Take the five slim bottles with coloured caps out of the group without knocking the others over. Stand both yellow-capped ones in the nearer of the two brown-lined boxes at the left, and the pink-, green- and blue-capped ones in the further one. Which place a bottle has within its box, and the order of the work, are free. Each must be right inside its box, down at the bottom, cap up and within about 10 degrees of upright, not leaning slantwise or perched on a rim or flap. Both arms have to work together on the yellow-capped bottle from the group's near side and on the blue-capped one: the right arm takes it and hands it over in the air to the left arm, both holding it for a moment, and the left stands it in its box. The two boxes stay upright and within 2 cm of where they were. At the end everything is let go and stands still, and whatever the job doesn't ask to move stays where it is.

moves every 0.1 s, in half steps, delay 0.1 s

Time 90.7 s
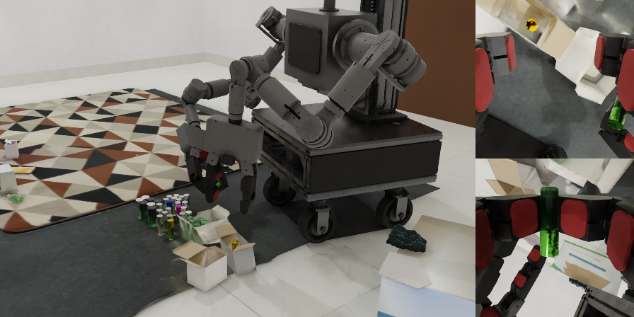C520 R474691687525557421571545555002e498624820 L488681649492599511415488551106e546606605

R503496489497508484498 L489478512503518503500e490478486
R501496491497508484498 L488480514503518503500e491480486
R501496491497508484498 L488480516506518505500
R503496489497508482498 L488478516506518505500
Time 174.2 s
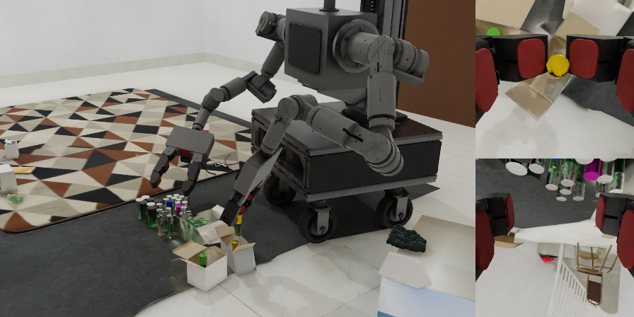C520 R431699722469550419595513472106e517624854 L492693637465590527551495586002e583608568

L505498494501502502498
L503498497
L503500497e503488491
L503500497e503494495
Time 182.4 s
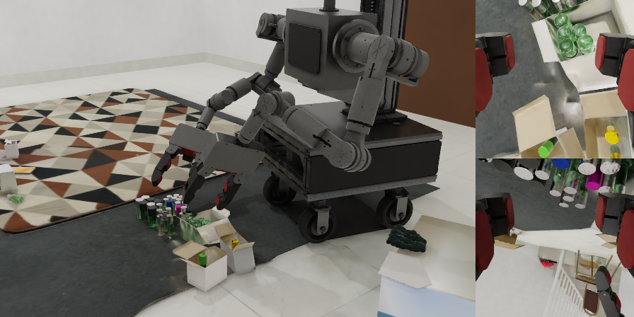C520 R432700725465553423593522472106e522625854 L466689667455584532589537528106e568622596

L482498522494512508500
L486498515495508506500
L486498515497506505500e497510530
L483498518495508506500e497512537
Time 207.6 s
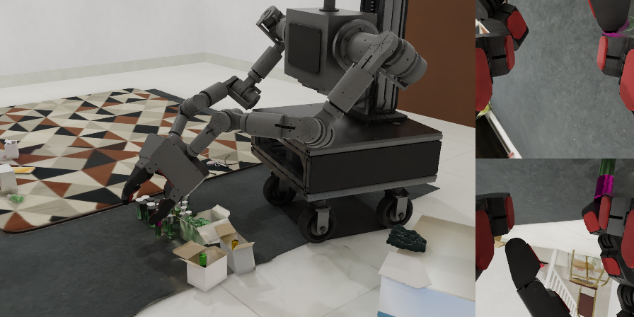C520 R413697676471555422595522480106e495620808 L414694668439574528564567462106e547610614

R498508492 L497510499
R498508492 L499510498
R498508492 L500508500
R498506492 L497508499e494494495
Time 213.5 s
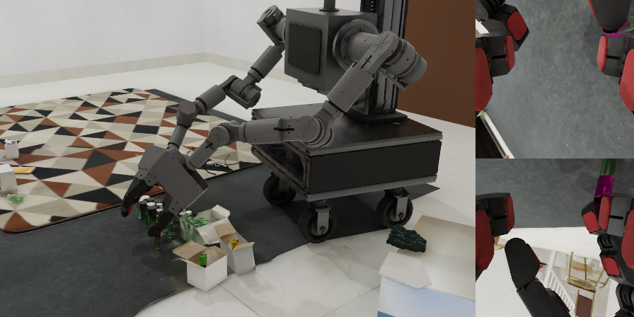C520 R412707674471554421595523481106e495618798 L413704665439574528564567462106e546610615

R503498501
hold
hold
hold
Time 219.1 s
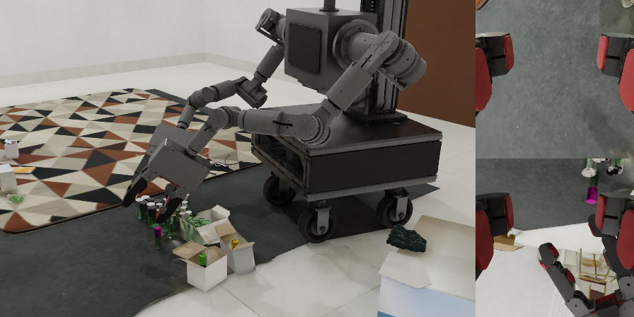C520 R417695705469555423595516473106e505626834 L416696664442578523581557512106e545608615

R503502529499504498500 L503500503507488496500
R503504529 L504502501507488496500
R503506529 L504502501507488496500e497496497
R503504529499502498500 L504502501507488496500e494492495
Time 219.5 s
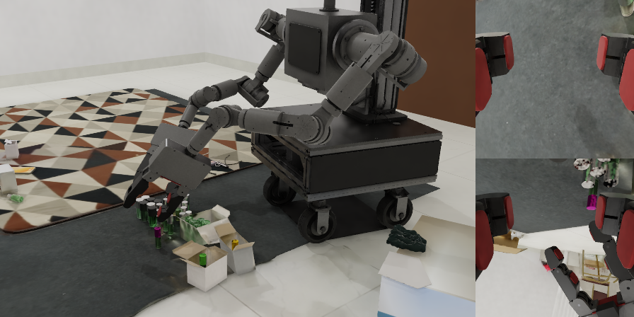C520 R418696711468555423595515471106e508626839 L417696665442579522582553522106e546609617

R503502529 L503502503507488496500
R504504528501502497500 L503502501507488496500
R504504528501504497500 L504502499507488496500
R503504529 L504500501507488496500
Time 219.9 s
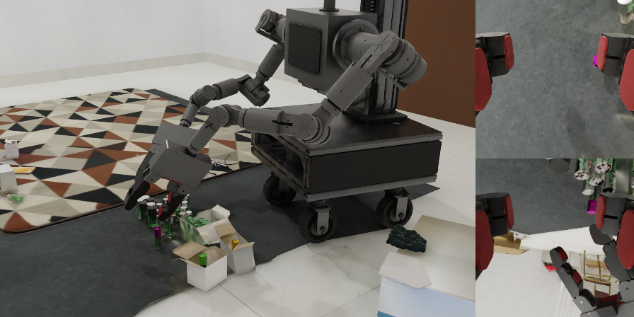C520 R418696717467556424594514470106e509626843 L418696665443579521581550532106e545609617

R503506529499502498500 L504504501506486494500
R502504527 L504502501507488496500
R504504526499502498500 L505502503507488496500e497496497
R503504529499504498500 L503502501505488496500e494492495
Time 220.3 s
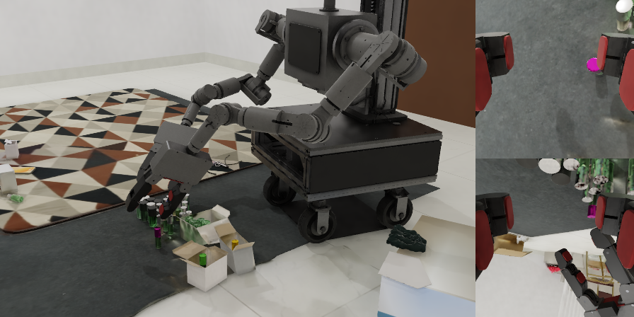C520 R419698723467556424594513468106e512625846 L419696666444580520579545542106e545609619

R503504529 L504504501507486496500
R503506529499502498500 L503502501507486496500
R504504526 L504504501505488496500
R503504524499502498500 L505504503507488496500
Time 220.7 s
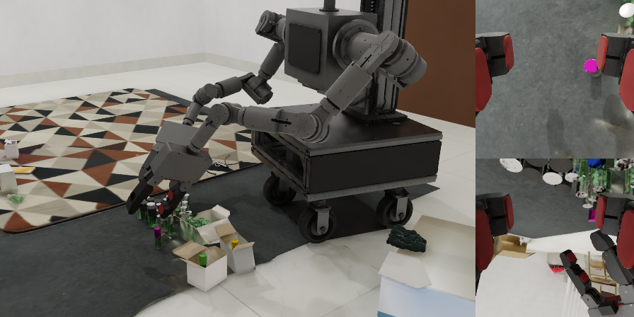C520 R419699729466556425594511467106e514625850 L419697665444581518576541551106e545608619

R504506526 L505504503509484495500
R504508528501502497500 L504504501509484495500
R504508526 L504504501507486496500e495494497
R503508524e514504506 L506506500509482495500e495492497
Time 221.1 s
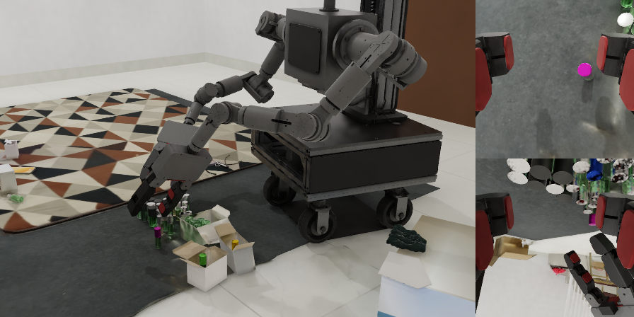C520 R420700734466557425593511466106e516624853 L420698666445582517571535561106e545609621

R501510525e514504504 L509508501510478493500
R503512522 L506506500511480495500
R502506512 L508508504513476494500
L508512504514470491500
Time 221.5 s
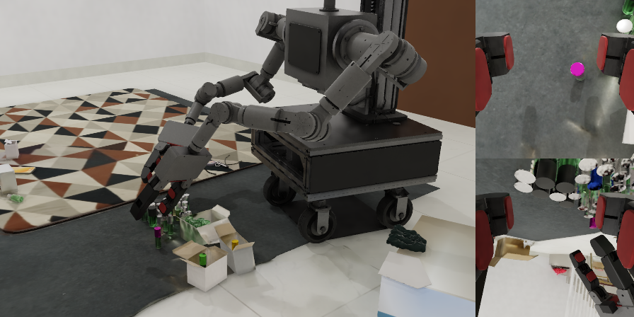C520 R420701738466557425593510465106e517624854 L421699666446583515562527574106e544608622

L509514503514468491500e493494513
L509512503515468493500e495494506
L508512504515470493500
L507512502513474494500
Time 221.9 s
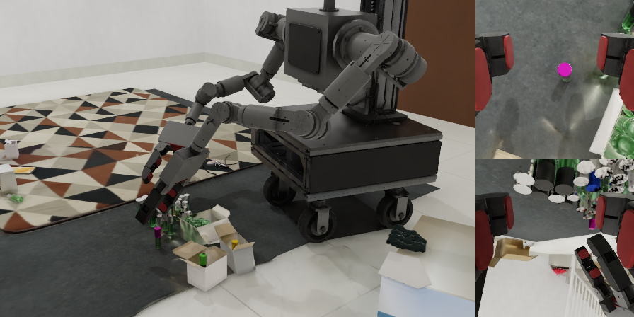C520 R420701738466557425593510465106e518624854 L423702667447584512544515588106e544608625

L505508503509480495500
L505508503507482496500
L505510503508482498500e496494499
L505508503508482498500e496494495
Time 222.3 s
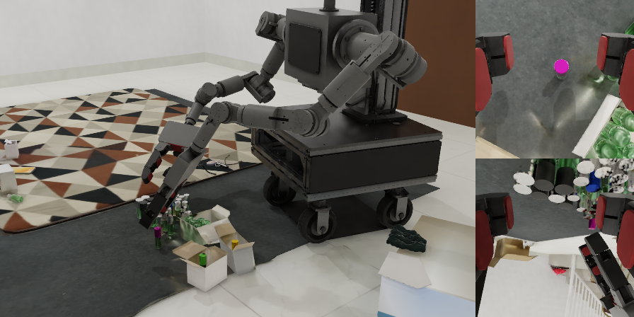C520 R420702738466557425593510465106e518624854 L424703667448585510530507595106e544608628

L506508500507486496500
L504506499505488496500
L503506501506488498500
L503506503506488498500
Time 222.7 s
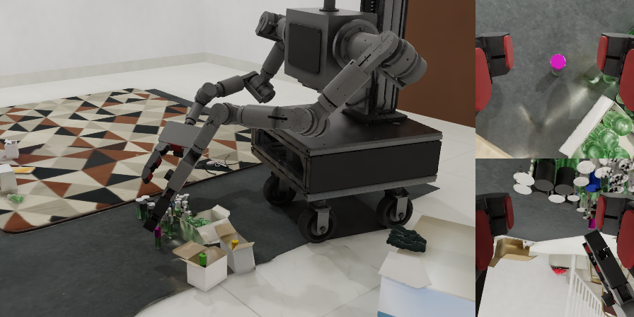C520 R420701738466557425593510465106e518624854 L425705667449586508521502598106e543607628

L503506501504490499500
L503504501504490499500
L503504501504492499500
L503504501504494499500e494494494
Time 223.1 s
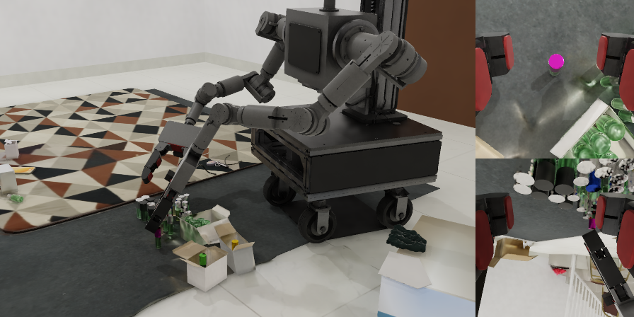C520 R420701738466557425593510465106e518624854 L426706667449586507513499599106e543607629

L503504501502494499500e494492494
L503504501504492499500
L502504499504492499500
L503504501504492499500
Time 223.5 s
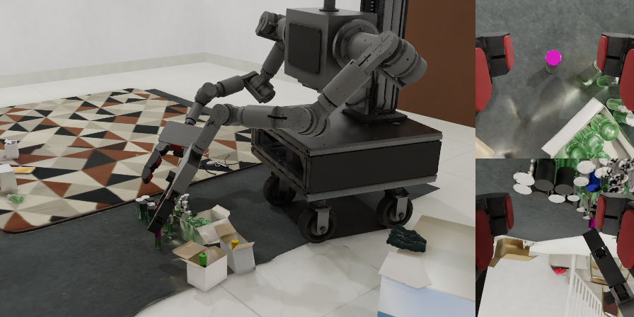C520 R420701738466557425593510465106e518624854 L427707668450586507508497600106e543607629

L503504501504492499500
L503504501503492497500
L502504499503492497500
L501504502504492499500
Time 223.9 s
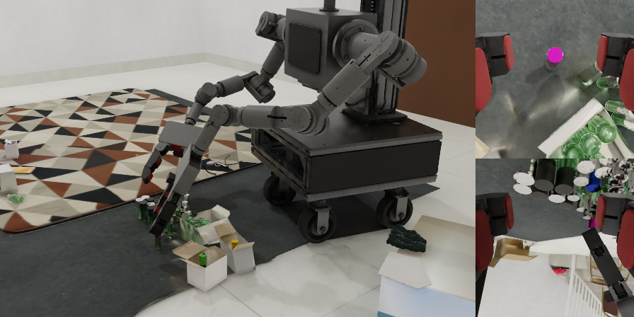C520 R420701738466557425593510465106e518624854 L427709667451587506502494600106e543606630

L501504502502494499500
hold
hold
hold
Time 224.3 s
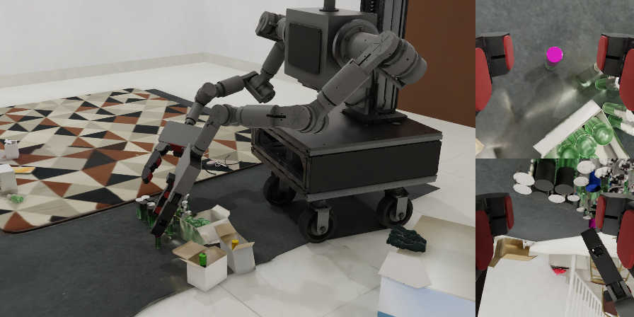C520 R420701738466557425593510465106e518624854 L427709668451587505499493600106e542606631

hold
L501510502
L501524504
L500528506
L499518504
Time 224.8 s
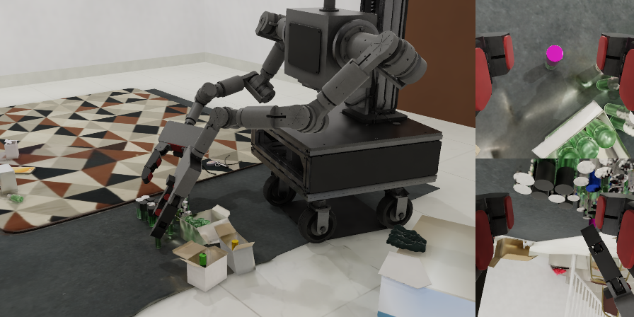C520 R420701738466557425593510465106e518624854 L427712668451587505499493600106e542606632

L499518503
L498526501
L500526500
L500522500
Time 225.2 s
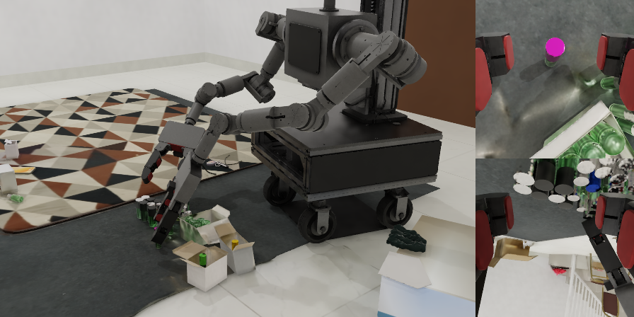C520 R420701738466557425593510465106e518624854 L428717668452587505498493600106e542605634

L499520503
L500512500
L500504500
L500502500500500500460
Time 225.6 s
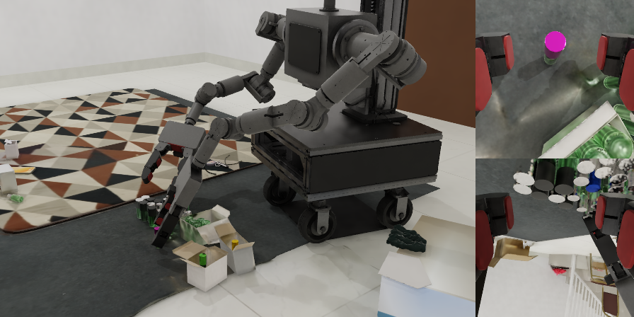C520 R420701738466557425593510465106e518624854 L427720669451587506499493600106e541603634

L499500503500500500460
L500500500500500500460
L500500500500500500460
L500502500500500500487
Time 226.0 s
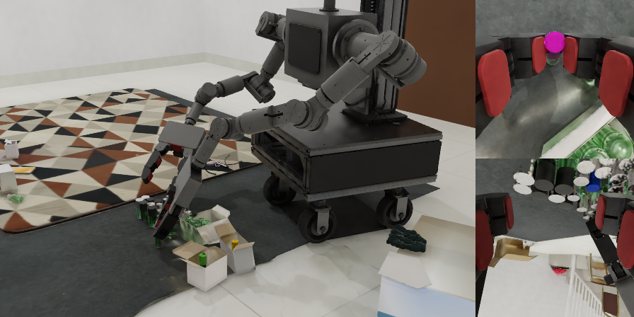C520 R420701738466557425593510465106e518624854 L427720669451587506499493600015e540603634

hold
hold
hold
L500496500
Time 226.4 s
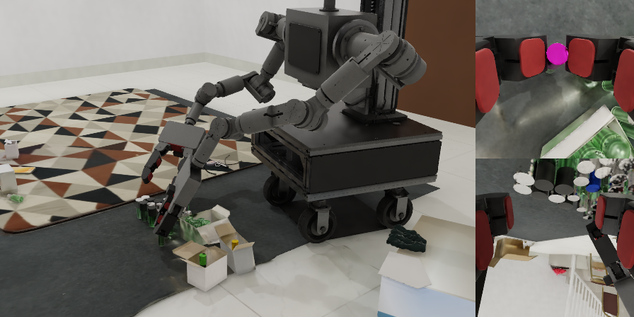C520 R420701738466557425593510465106e518624854 L427720669451587506499493600003e540603634

L500494500
L500482500e509514495
L500470500e510516493
L501458497
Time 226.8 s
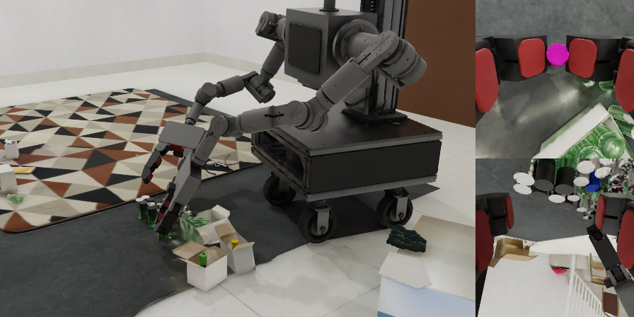C520 R420701738466557425593510465106e518624854 L427717669451587506499493600003e541604634

L500450500
L500470500
L501492497
hold
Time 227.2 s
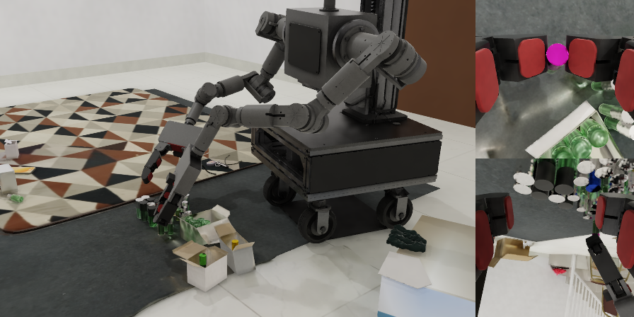C520 R420701738466557425593510465106e518624854 L427710670451587506499493600003e542605631

hold
hold
L519474480500506500498
L539448458500512500498
L539464458499512498498
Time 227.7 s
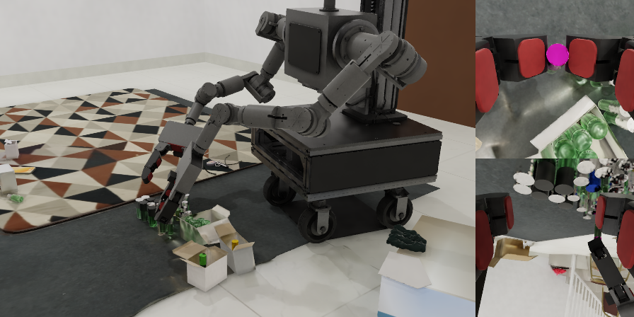C520 R420701738466557425593510465106e518624854 L429706667451587508502492600003e543607627

L527486471499508498498
L523494478499506498498
L519492481
L520492483500506500498e518516484
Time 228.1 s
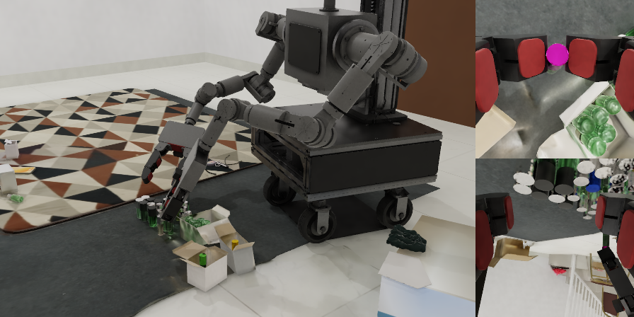C520 R420701738466557425593510465106e518624854 L435701661452587510508493599003e547611617

L521492479500506500498
L516494485500504500498
L516496483499504498498
L517496482499506498498
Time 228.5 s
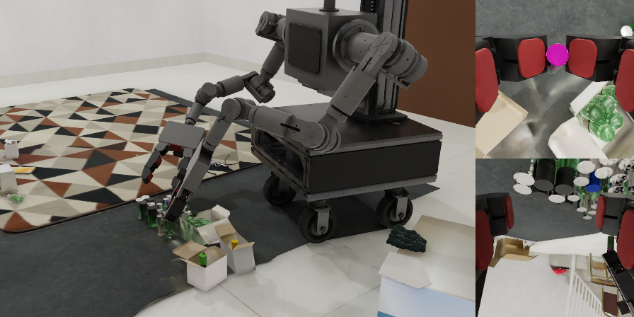C520 R420701738466557425593510465106e518624854 L438700658453587512511493599002e550614612

L521498479500508500498
L521498479500506500498e522516483
L521498479500506500498e521516487
L521498479500506500498
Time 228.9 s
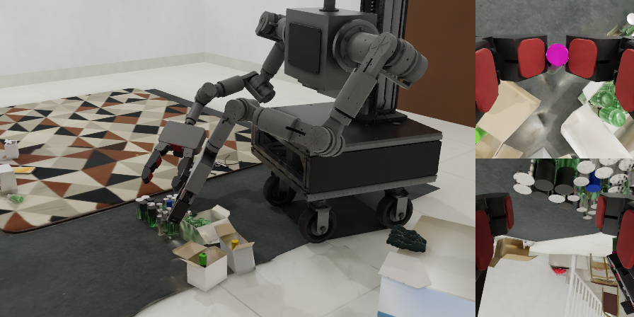C520 R420701738466557425593510465106e518624854 L443699653454588514516493598002e554615608

L520496483500506500498
L521498479499506498498
L521498479500506500498
L521498479500506500498
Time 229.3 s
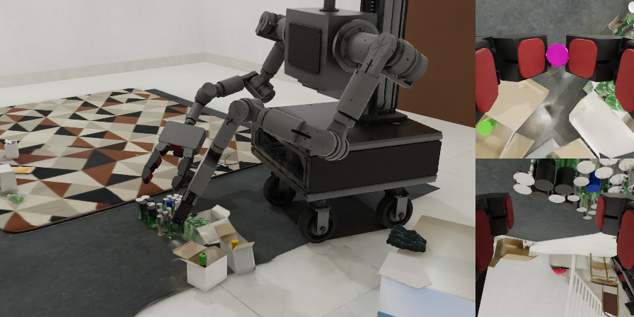C520 R420701738466557425593510465106e518624854 L447699649454588516521493598002e557617603

L521498479500506500498
L521498479500506500498
L521498479500506500498
L521498479500506500498
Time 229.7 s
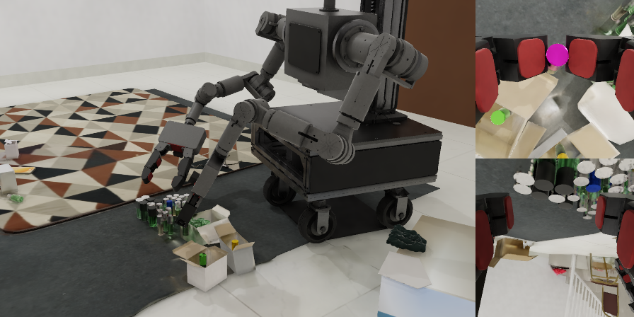C520 R420701738466557425593510465106e518624854 L451698645455587518525493597002e561617598

L521498479500508500498
L521498479500508500498
L521498481e517504482
L521498481500506500498
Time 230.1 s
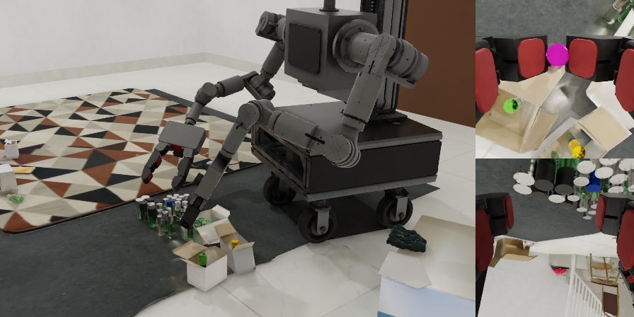C520 R420701738466557425593510465106e518624854 L455697641456588520530493595002e564617592

L521498479500508500498
L521498479500506500498
L521498479500506500498
L521498481500506500498
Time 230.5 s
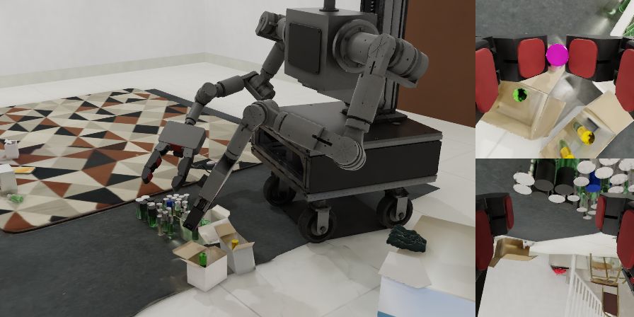C520 R420701738466557425593510465106e518624854 L459697636457588522534493594002e568617588

L521496479500506500498
L521496481500506500498
L521498479500506500498
L519498480500506500498
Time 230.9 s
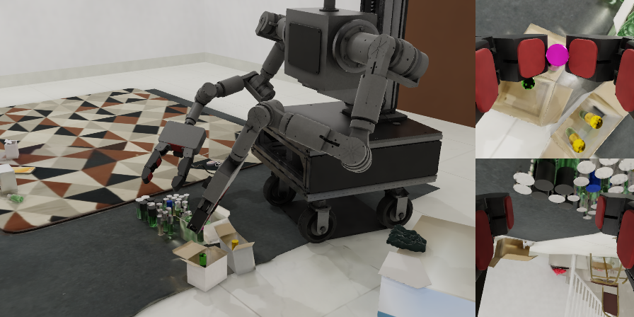C520 R420701738466557425593510465106e518624854 L464696632458588524538493592002e572616583

L519498481500506500498
L518498484500506500498
L513498488
L511498488500504500498
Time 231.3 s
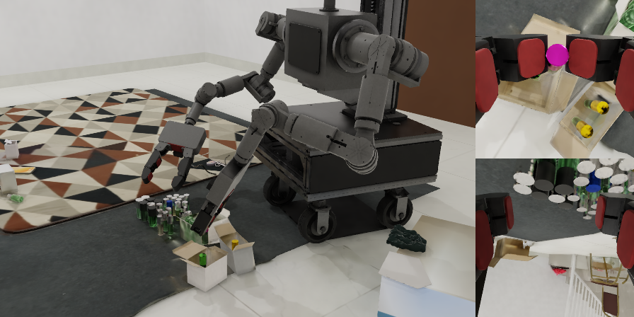C520 R420701738466557425593510465106e518624854 L467696628459588525542494591002e576615579

L511498488
L513498488501504502498
L512498490
L512500490500504500498
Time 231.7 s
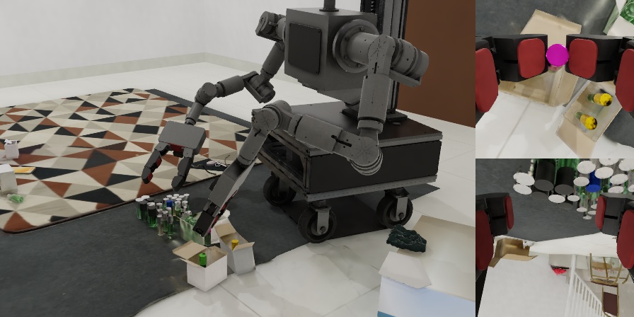C520 R420701738466557425593510465106e518624854 L470695626459587526544494589002e578614576

L510500491
L508498491
L506498494500502500498
L506500494
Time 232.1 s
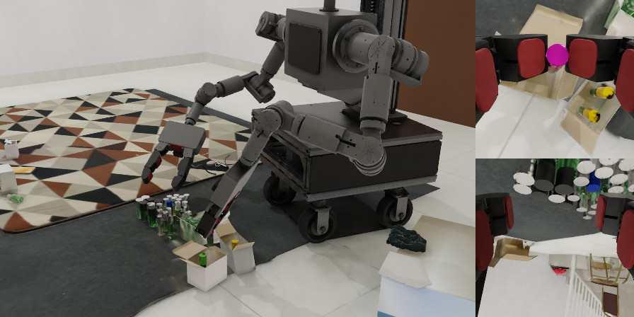C520 R420701738466557425593510465106e518624854 L472695624460587527546494589002e580613575

L505500494500502500498
L505500494
L505498496501502502498
L505498496
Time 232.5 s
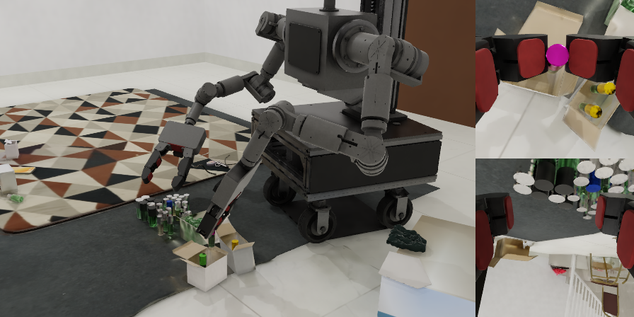C520 R420701738466557425593510465106e518624854 L473695623460587528547494588002e581613574

L505500496
L503500497500502500498
L503500497
L503498497
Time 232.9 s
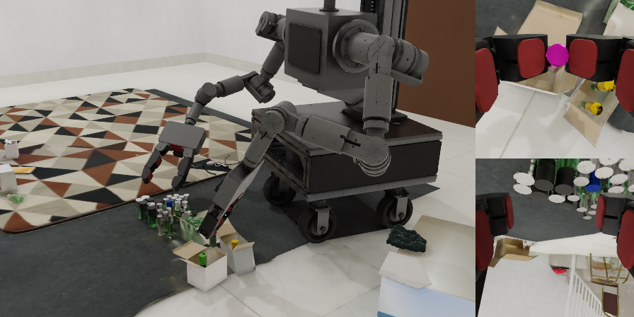C520 R420701738466557425593510465106e518624854 L474695622460587528548494587002e583612573

L503498497
L503500497
L503500497500502500498
L503500497
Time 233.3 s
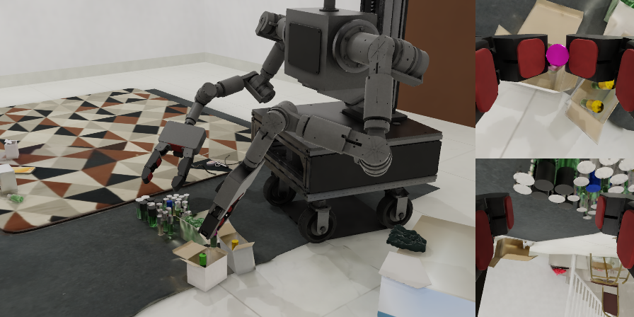C520 R420701738466557425593510465106e518624854 L475695621460587529549494587002e583612572

L501498497
L503498497
L503500497500502500498
hold
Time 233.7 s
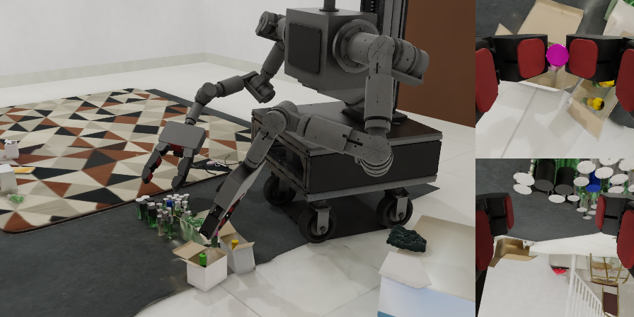C520 R420701738466557425593510465106e518624854 L475695621460587529549494587002e584612571

hold
hold
hold
L497510497
L494522494
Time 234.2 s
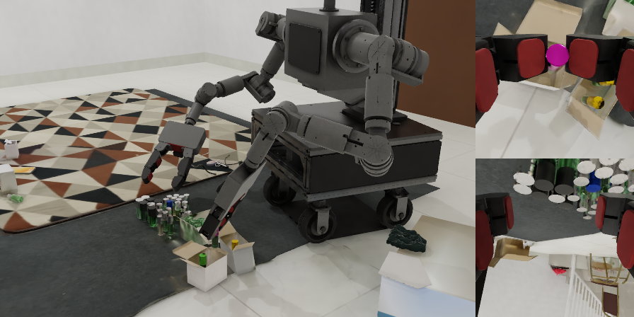C520 R420701738466557425593510465106e518624854 L475695621460587529550494586002e584612571

L494522495497500499498
L495522497
L495524497
L497528497
